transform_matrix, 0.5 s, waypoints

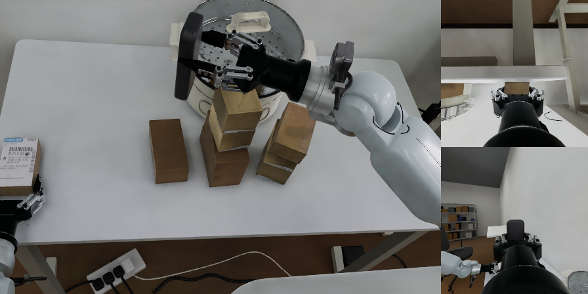R 496 121 437, 34 94 1, 94 -34 0, 62. L 496 469 21, 97 0 -26, 0 100 0, 80. Camera 8 202 915, 52 -19 -83, -11 -98 16
right matrix: -0.002 0.939 0.343 0.496 -0.005 -0.343 0.939 0.121 1.000 0.000 0.006 0.437; gripper: 0.062
left matrix: -0.255 0.004 0.967 0.496 0.003 1.000 -0.003 0.469 -0.967 0.002 -0.255 0.021; gripper: 0.080

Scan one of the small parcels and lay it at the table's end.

right matrix: -0.002 0.939 0.344 0.496 -0.005 -0.344 0.939 0.121 1.000 0.001 0.005 0.437; gripper: 0.022
left matrix: -0.255 0.003 0.967 0.498 0.002 1.000 -0.003 0.468 -0.967 0.001 -0.255 0.010; gripper: 0.071
